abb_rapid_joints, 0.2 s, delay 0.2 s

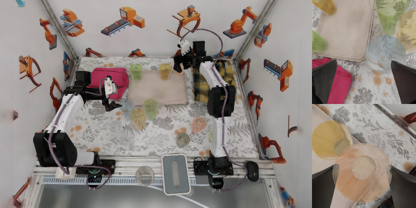R joints 9 133 120 -27 -27 -22, 593 -150 129, 60 55 -58, 67 -74 0, 83. L joints 1 80 64 -44 57 72, 317 187 190, 29 -85 -45, -95 -20 -24, 95. Camera -137 -6 946, 48 0 -88, 1 -100 0
T_ROB_R: MoveAbsJ [9.0,133.4,119.8,-26.9,-26.5,-21.5], vmax, fine, tool0;
T_ROB_R: g_MoveTo 83.0;
T_ROB_L: MoveAbsJ [0.9,79.9,63.5,-44.1,57.2,72.4], vmax, fine, tool0;
T_ROB_L: g_MoveTo 95.0;

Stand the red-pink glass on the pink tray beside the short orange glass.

T_ROB_R: MoveAbsJ [8.5,137.0,123.1,-29.1,-28.5,-23.3], vmax, fine, tool0;
T_ROB_R: g_MoveTo 41.3;
T_ROB_L: MoveAbsJ [1.4,76.9,60.5,-49.0,59.9,76.6], vmax, fine, tool0;
T_ROB_L: g_MoveTo 95.4;
